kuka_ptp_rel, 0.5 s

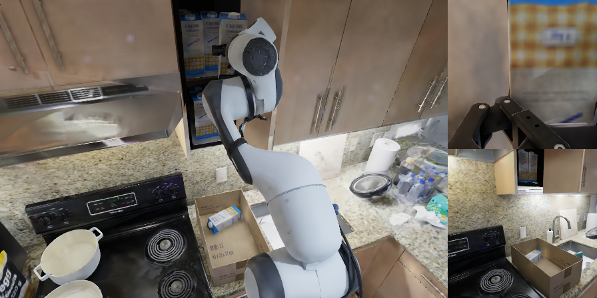R joints 18 -22 -14 -86 -15 144 13, 558 -18 1004, 98 -6 -19, 7 100 5, 67. Camera -253 157 1198, 81 -15 -57, -18 -98 -1

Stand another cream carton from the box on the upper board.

PTP_REL {A1 -0.89, A2 0.04, A3 0.65, A4 -0.05, A5 0.92, A6 0.11, A7 -0.49}
GRIP(28.1)
